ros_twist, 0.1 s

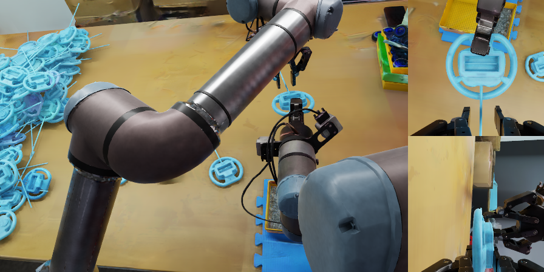R 569 -86 234, 98 -6 -20, 20 5 98, 27. L 665 -62 233, -17 -7 -98, -20 98 -3, 36. Camera 4 -14 839, 60 20 -77, 12 -98 -16

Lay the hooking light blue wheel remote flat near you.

right_twist: {linear: {x: 0.000, y: 0.000, z: 0.000}, angular: {x: 0.00, y: 0.00, z: 0.00}}
right_gripper: {position: 0.000}
left_twist: {linear: {x: -0.001, y: 0.000, z: 0.007}, angular: {x: 0.00, y: 0.00, z: 0.00}}
left_gripper: {position: 0.000}
